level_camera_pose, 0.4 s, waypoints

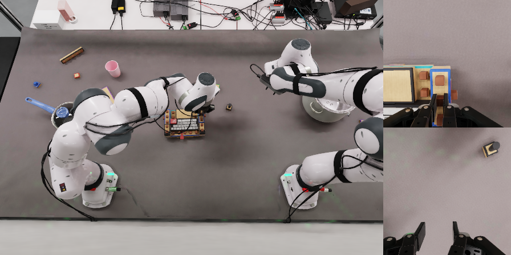R 408 1041 587, 0 100 0, -74 1 68, 44. L 42 1139 496, -3 100 -1, 100 3 4, 14. Camera 1214, -1 94 34, 100 1 0
R602760397500600500426501568044 L510785374497600499600503504014

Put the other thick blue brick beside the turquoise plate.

R602760397500600500426500568043 L510787373499600499600501504000
